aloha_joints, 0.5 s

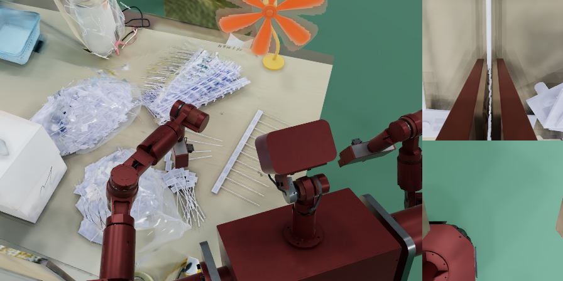R joints 144 -65 -82 -116 32 132 9, 338 -411 60, 26 2 -97, -2 -100 -3, 74. L joints -17 101 17 -37 -96 79 45, 534 147 14, 0 8 -100, -100 5 0, 0. Camera -138 226 1161, 52 -16 -84, -29 -96 0
[-0.297, 1.764, 0.290, -0.643, -1.675, 1.384, 0.778, 0.01, 2.514, -1.131, -1.437, -2.022, 0.554, 2.311, 0.157, 1.00]

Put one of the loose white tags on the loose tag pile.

[-0.402, 1.670, 0.222, -0.962, -1.667, 1.451, 0.559, 0.00, 2.514, -1.131, -1.437, -2.022, 0.554, 2.311, 0.157, 1.00]
